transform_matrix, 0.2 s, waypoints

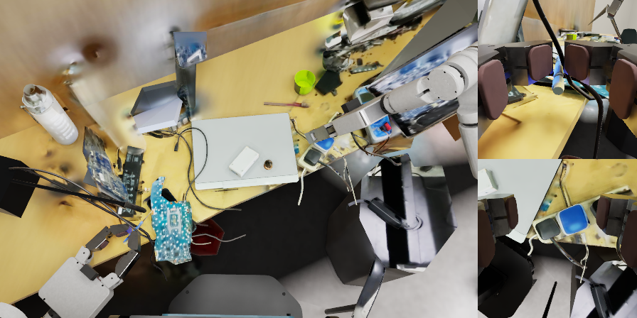R 597 -253 169, 24 29 -93, 52 -85 -14, 101. L 316 284 79, 80 -60 1, -60 -80 0, 13. Camera 73 -18 1241, 37 1 -93, 2 -100 0
right matrix: 0.824 0.515 0.236 0.597 0.445 -0.846 0.294 -0.253 0.351 -0.137 -0.926 0.169; gripper: 0.101
left matrix: -0.002 -0.597 0.802 0.316 0.007 -0.802 -0.597 0.284 1.000 0.004 0.006 0.079; gripper: 0.013

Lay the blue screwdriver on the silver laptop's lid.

left matrix: -0.005 -0.596 0.803 0.306 0.000 -0.803 -0.596 0.292 1.000 -0.003 0.004 0.079
